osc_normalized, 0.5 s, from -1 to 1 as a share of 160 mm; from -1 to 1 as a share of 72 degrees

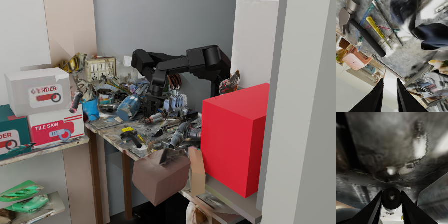R 432 -78 19, 34 5 -94, -15 99 0, 29. L 581 239 179, 25 0 -97, -69 70 -17, 20. Camera 1378 1548 740, -53 -78 -34, -83 56 0

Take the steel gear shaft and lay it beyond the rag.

[-0.077, -0.035, 0.112, 0.000, -0.004, 0.000, 1.00, -0.098, -0.305, 0.147, -0.102, -0.025, -0.111, 0.41]
